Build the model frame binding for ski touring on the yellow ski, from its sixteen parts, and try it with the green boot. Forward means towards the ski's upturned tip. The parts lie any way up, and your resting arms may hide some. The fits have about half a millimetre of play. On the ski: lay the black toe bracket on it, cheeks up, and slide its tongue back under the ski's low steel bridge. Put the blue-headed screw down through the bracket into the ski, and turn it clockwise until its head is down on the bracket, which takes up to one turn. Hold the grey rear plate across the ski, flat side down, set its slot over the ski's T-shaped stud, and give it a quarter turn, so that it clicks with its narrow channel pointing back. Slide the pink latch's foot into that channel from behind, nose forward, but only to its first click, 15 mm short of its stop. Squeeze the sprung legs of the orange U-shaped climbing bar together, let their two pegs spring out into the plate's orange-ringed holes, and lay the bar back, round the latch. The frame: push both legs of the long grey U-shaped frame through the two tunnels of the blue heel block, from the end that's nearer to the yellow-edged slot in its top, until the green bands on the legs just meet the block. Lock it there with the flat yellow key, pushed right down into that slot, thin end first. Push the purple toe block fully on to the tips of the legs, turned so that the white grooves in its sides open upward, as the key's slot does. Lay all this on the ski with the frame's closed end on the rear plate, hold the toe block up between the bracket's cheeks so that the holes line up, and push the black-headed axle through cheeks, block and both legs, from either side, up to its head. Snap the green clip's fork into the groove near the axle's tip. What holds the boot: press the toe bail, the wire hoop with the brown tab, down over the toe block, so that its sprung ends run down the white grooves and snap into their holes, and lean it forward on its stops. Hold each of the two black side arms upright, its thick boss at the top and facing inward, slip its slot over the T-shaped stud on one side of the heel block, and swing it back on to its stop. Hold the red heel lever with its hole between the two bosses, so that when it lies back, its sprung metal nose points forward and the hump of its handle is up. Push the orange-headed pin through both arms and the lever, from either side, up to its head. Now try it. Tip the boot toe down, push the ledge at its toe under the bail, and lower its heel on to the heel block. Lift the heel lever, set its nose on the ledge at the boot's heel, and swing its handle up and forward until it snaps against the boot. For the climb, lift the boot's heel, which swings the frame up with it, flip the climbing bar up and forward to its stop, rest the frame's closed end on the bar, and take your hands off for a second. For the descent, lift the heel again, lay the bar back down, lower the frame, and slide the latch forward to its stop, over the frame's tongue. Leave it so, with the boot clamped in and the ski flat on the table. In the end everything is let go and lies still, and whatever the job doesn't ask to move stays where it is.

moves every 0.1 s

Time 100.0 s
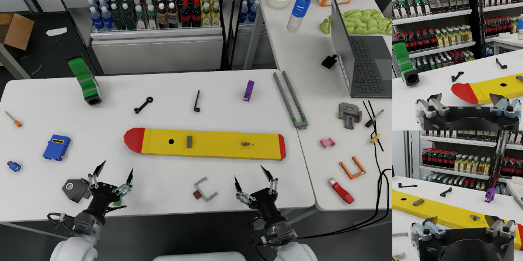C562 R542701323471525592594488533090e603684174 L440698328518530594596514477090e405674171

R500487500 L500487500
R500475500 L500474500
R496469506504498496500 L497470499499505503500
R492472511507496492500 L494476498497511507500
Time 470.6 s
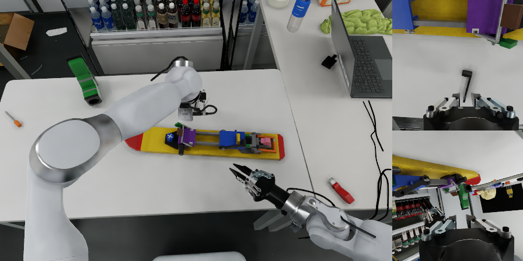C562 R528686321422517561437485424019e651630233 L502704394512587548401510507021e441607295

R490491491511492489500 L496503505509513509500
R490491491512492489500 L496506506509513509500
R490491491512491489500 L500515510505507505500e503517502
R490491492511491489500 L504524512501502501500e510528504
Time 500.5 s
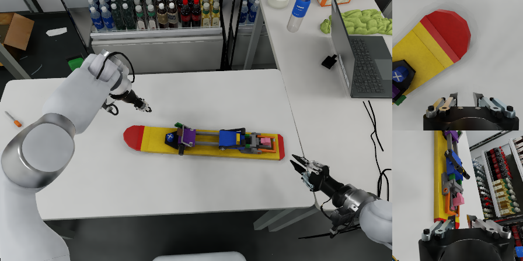C562 R580701333453542577509415552022e655616217 L457710387531593520425511566029e428606291

R522503483491507509500 L467501495500511511500e508492501
R520503486493506506500 L475501497500507509500
R517502487494505507500 L472500497500507510500
R521503483491507510500 L467500494500510512500
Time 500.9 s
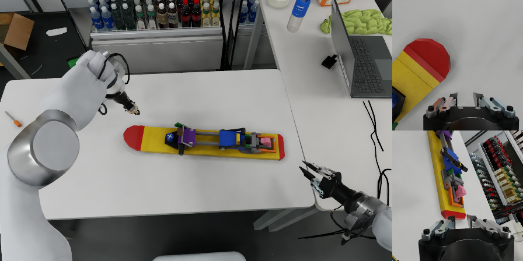C562 R589701327454545576526425560022e655612210 L444711384518597516435500576029e431603292

R520504487493506506500 L474500496500507509500
R520504487494506506500 L475500495500508509500
R523504483491507509500 L469501494500511511500
R521505486493506506500e498487492 L476500495500507508500
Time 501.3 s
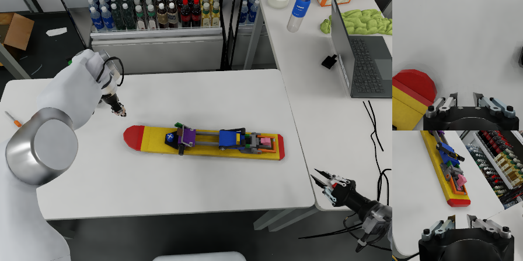C562 R597703321456549575539435565022e654608204 L433711382506599515446491584029e431600291

R520503488494506506500e498486494 L475501495500507509500
R523504483491507509500 L468502493500511512500
R522503487493506506500 L476501494499508508500
R521503488494506506500 L476501494499507508500e493497497
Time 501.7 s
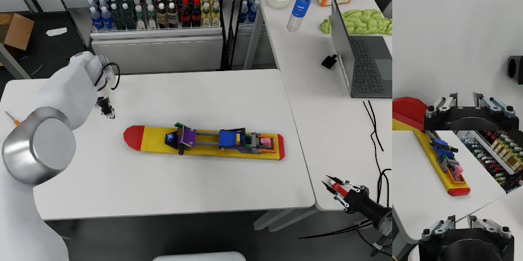C562 R605704316457552573551447568022e653604201 L422711380494599514459485590029e431597291

R523503484491507509500 L467501494500510512500e492494496
R521504487493506506500 L478501494500507508500
R521503488494506506500 L478501493499508508500
R523504483491507509500 L469501494500511511500
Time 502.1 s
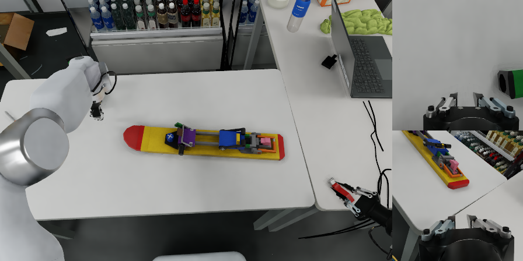C562 R612705310456555571563463568022e653601197 L410711378482597516474480594029e429595290

R523504487493506506500 L475501494500507508500
R521504488494506506500 L475502492499507508500
R523505483491507509500 L468501494500510512500
R522504486493506506500 L475501493499507509500
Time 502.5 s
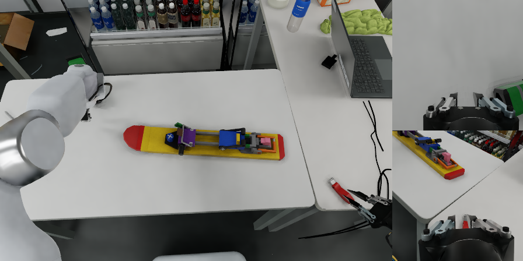C562 R621706305456558568572478565022e652598195 L399711376470594519488477597029e429592289

R523504487494506506500 L476502492499508508500e491497496
R524505484491507509500 L468501494500511511500e489496495
R523505487493506505500e499492501 L477503492499507507500
R521506489494506505500e500494504 L478503492499507508500
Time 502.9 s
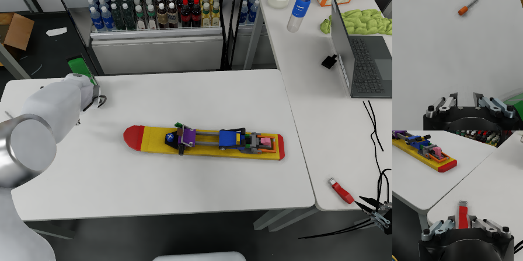C562 R629707300456561566579492560022e651596195 L388711374461589523503477597029e426591287

R521508487491507509500 L469500495500510512500
R519507490493505506500 L476502492499507509500
R504512504497502501500 L476503491499508508500
R492517514499501500500 L468501494500511511500e489499496
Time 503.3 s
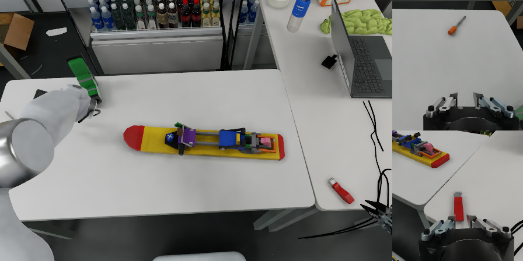C562 R633711299456563564583502556022e652597196 L377710373451582529521478595029e426590287

R490513511 L474503491499507508500e488502496
R498506503 L476504491499506508500
R502502500 L470502494500510511500
L475504492499507508500
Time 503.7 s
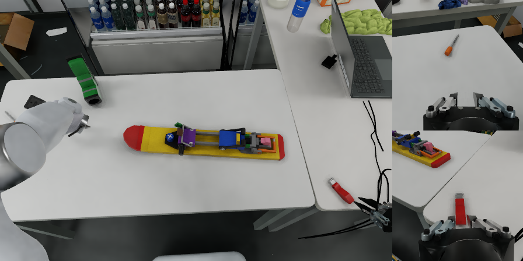C562 R631713301455563564583502556022e653599199 L366710371444575535535482592029e423590286

L474505489498507509500
L469502494499511512500e491506498
L475505491499507508500e491506498
L474507489499506508500
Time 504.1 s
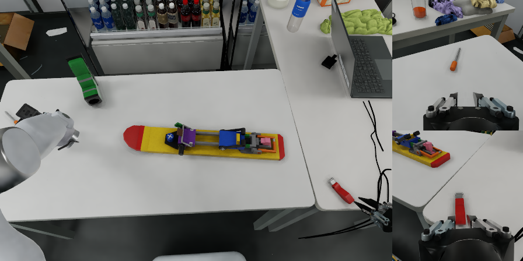C562 R631713301455563564583502556022e653599199 L355710369439567542548488587029e420592285

L469503494499510512500
L474505491499507508500
L476506492499506507500
L477503497499507508500
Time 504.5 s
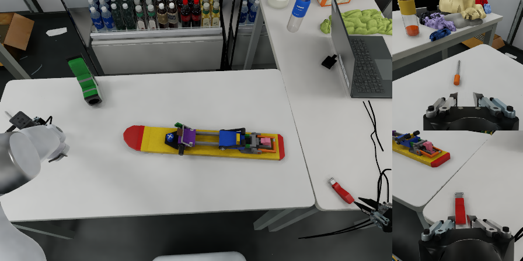C562 R631713301456563564583502556022e653599199 L345710368436559550559496581029e419595285

L476505494499506508500
L482503496500504505500
L488506500e504511504
L491507504e505513505
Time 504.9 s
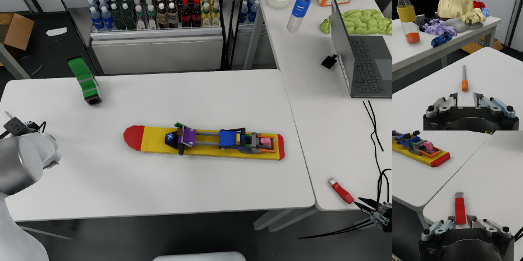C562 R631713301456563564583502556022e653599199 L339712368436556552563499578029e418600286

L493506505
L493505503500500501500
L493505503
L494506502
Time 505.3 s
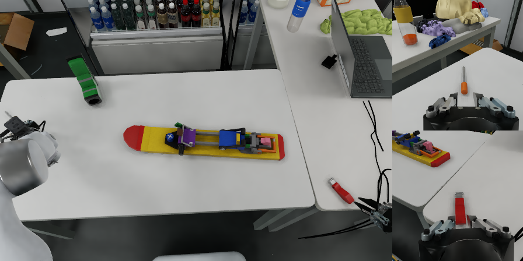C562 R631713301456563564583502556022e653599199 L336713370435555553563500578029e419604287

L494506502
L495506502499500500500
L497504500
L498502499
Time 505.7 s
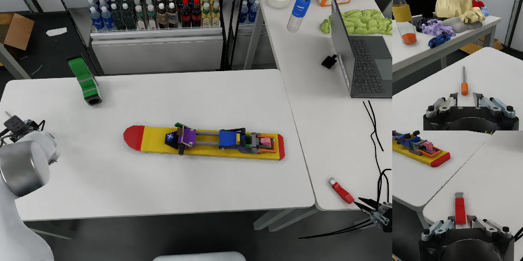C562 R631713301456563564583502556022e653599199 L335715371435555553563500577029e418606287

L499502498
L499502498
L499502498
L499502498
L499502498
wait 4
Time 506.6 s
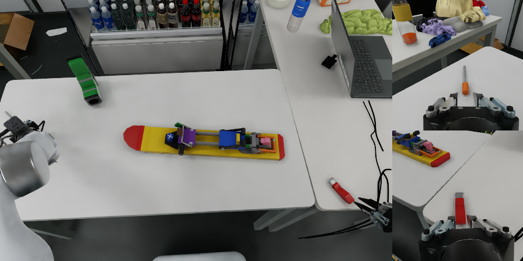C562 R631713301456563564583502556022e653600199 L335715370435555552563501578029e418607287

R497505504500500501516 L496504504
R494509509500500501516 L492508508
R492511512500500500511 L489510510
R493510512 L489509511
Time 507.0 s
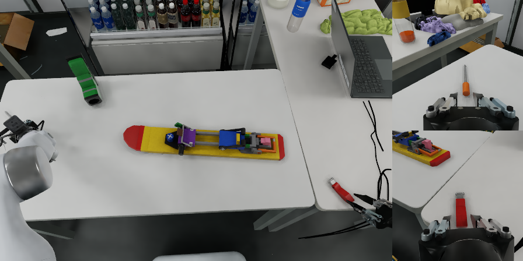C562 R628717304455563564583503556037e654602202 L332719373435556552563501577029e417612287

R493509510 L490507511
R496505507 L494503508
R498504506 L495502507
R499504506 L495503506
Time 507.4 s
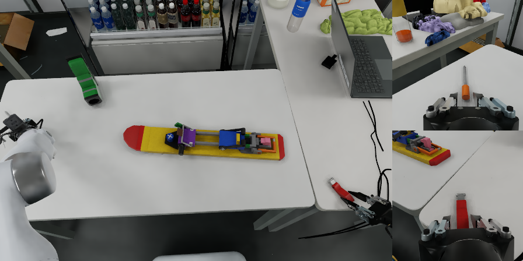C562 R626720307455563564583503556037e654605205 L329721375435556552563501577029e416618286

R498504506 L495504505
R498504506 L496503505
R499503504 L497502504
R498503504 L497501504
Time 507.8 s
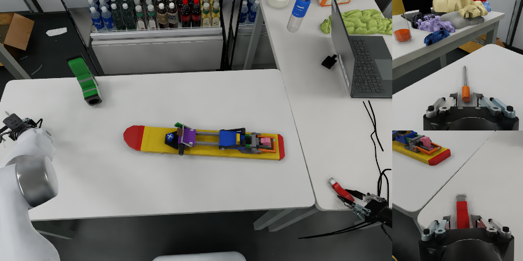C562 R625721309455563564583503556037e654607207 L327722377435556552563501577029e416622286

R499504504 L496502504
R499502503 L497502503
hold
hold
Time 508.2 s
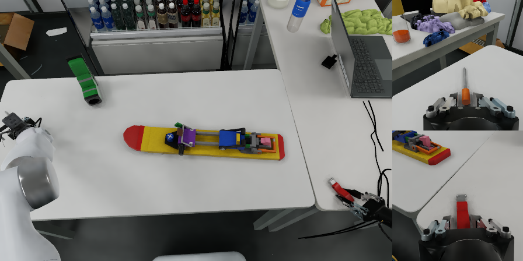C562 R624722310455563564583503556037e655607208 L326723378435555552563501577029e416624286

hold
hold
hold
R501500501500501500472 L501501499500500500471
R500500500500501500472 L501501499500500500471
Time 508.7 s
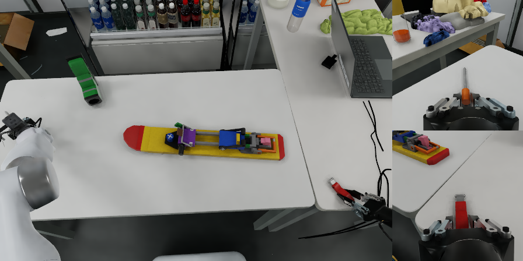C562 R625722310456563564583502555025e655607208 L326723378435555552563501578016e416624286

R499499500500500500481 L501501500500500500482
R499499500500500500489 L500500500500500500487
R500500500500500500488 L500500500500500500487
R499500500500500500488 L501500500500500500487
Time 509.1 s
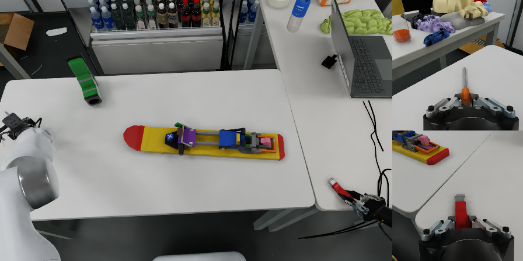C562 R625722310456563564583503555022e654607208 L326723378435555552563501578014e416624286

hold
hold
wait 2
R500489500 L500487500
R500478500 L500473500
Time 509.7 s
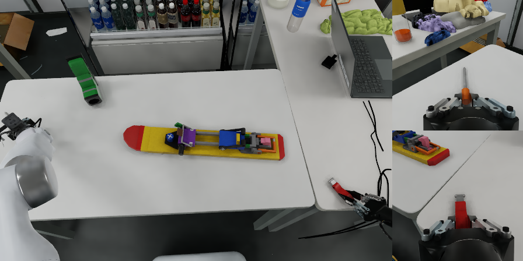C562 R625720310456563564583503555022e654606206 L327721377435556552563501578014e416620286

R491470507501496501490 L504465498502494498490
R481469512502492502490 L509465495504489496490
R474477518503491502490 L515475492504488494490
R472487519502491501490 L516482490504487494490
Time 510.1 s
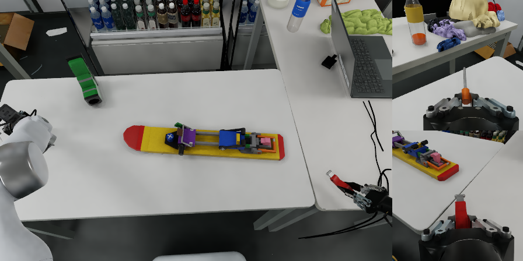C562 R617710314448561560577503564022e654606205 L330710373431558543549494587014e417607286

R472493517501491502490 L514487491503489496490
R473493518501491502490 L515488493503490496490
R474495519501491501490 L515487490504488495490e496481495
R475494518502492501490 L514487492504490496490e494484494
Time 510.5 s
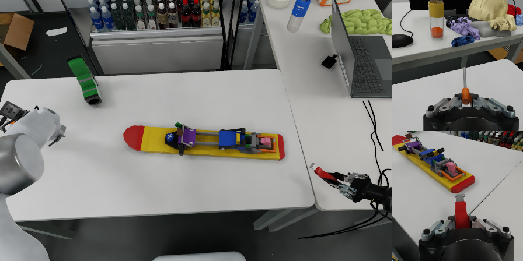C562 R605708320439559553568504573022e655611211 L337706368428561534534488593014e418600286

R475495517502491502490 L515488492504489495490
R473495518501490502490 L515488489504487494490
R476495518501492501490 L513487493504490496490
R476495519502492501490 L513487493504490496490
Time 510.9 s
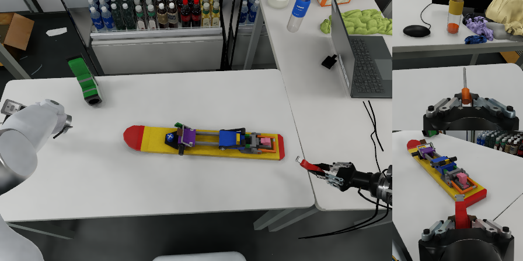C562 R594706327432557545557504582022e654617219 L343703363428565525516482597014e418594284

R473496519501491501490 L515489489503488495490
R475496518501492502490 L514488493503490495490e494490494
R475495518502491502490 L514488494504490495490e494491494
R474496519502490501490 L515489490504487494490
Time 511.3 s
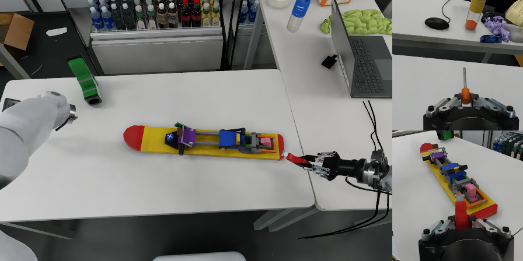C562 R583705333425555536545504589022e652624229 L349700358430570515498478597014e417590283

R475495519502492501490 L514489493503489496490
R476495518501492501490e491520524 L514489495504490496490
R473496519501491502490e489522527 L515490492504488495490
R475496518501493503490 L514490493504490495490
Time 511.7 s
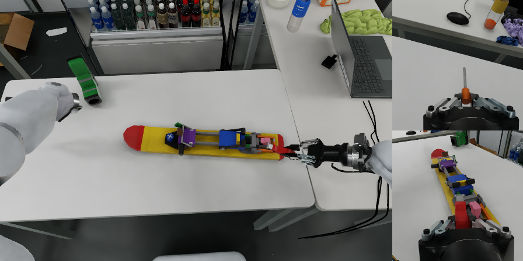C562 R571703339419553526533504594022e648631240 L356697354433574507481474595015e418587282

R476498517501492501490 L514491494504490495490
R474496520501491501490 L516492491503488494490e508490500
R475495519501492502490 L514492493503489495490e511490501
R476496519502492501490 L512488495503489496490
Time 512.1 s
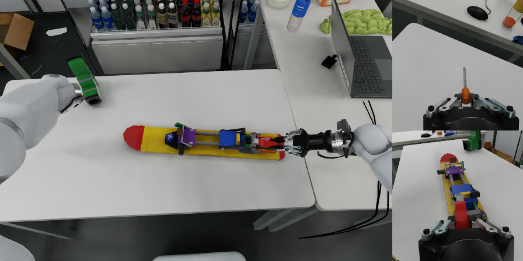C562 R561702346416551516521503598022e642636252 L364695350440580499463474589015e420583282

R474496520502491501490 L514490493504487495490
R476495517501492502490 L513492496504490495490
R481497515501494501490 L516492494504489494490e508489499
R483498516501494501490 L521492490504485492490e511487499
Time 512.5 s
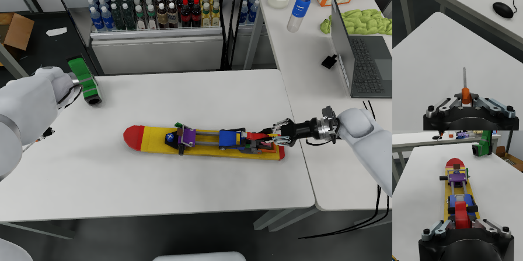C562 R551700352413549507509502600022e634639263 L373694346449586492445474579015e421580281

R487498510501496501490 L521489491504485493490
R497500505 L521491490504484492490
R503502501 L524494490504484490490
R502501500 L521492491503485491490
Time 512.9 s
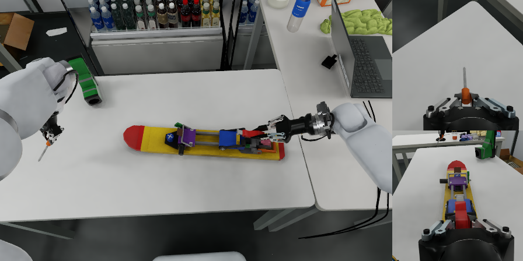C562 R548700353413549505507501600022e631640266 L385692342465593487425481563015e424575280

L519491491503485491490
L519492490503485491490
L519493490503485491490
L519494490503485491490
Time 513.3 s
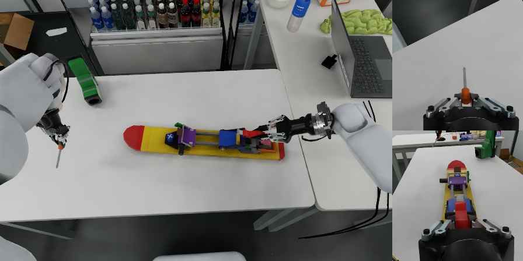C562 R549700353413549506507501600022e631640266 L396691338484598485410492543015e429570279

L519494490502485491490
L520495490502485490490
L520495490502486489490
L520495490502486489490
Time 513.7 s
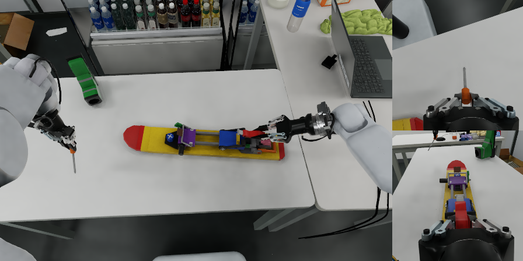C562 R549700353413549506507501600022e631640266 L407689335505599488403507523015e432566277

L522496490502486489490
L521497490501486489490
L521497490501486488490
L521497490500486487490
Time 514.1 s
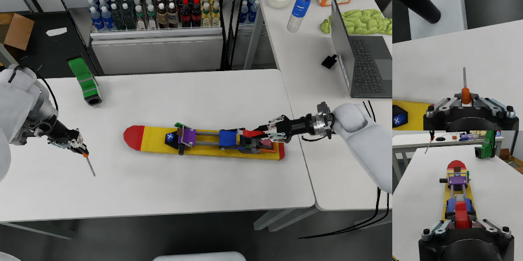C562 R549700353413549506507501600022e631640266 L418689331525597494403525504015e429563274

L523497490499486487490
L523497491499486487490
Re499495503 L522497490498487487490
Re499495503 L522498490498487487490
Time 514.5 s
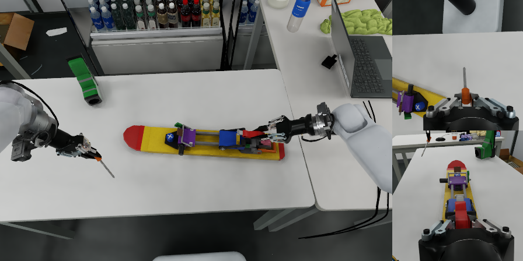C562 R549700353413549506507501600022e631640266 L428688328544590502411544486015e424561270

L512499494498493493490
L510499495498494493490
L513497497499492491490
L513499494499492491490
